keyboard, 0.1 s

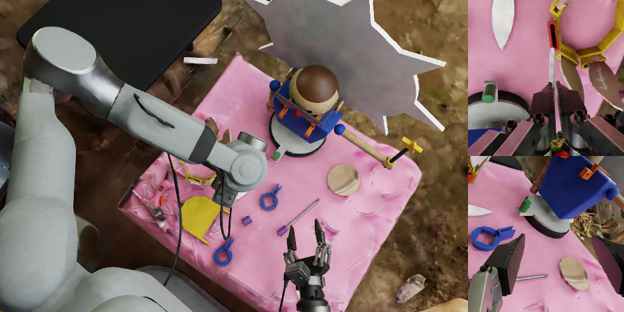R 163 1139 137, -3 24 97, 81 -57 16, 64. L 2 1140 305, -2 94 34, -90 -17 41, 3. Camera 1275, 0 97 26, 100 0 0

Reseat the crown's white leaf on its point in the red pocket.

R> f5 k2 e2 j2 L> d1 r1 s1 x3
